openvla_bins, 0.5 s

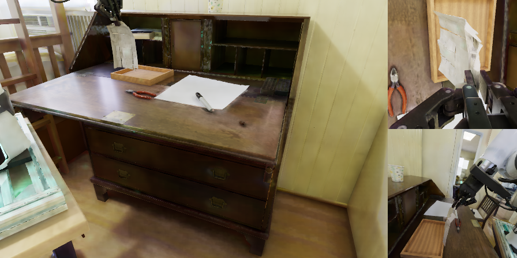R -277 -394 871, 18 63 76, 42 -75 52, 9. Camera 302, 1 -88 -47

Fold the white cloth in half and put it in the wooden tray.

139 129 153 128 129 128 0
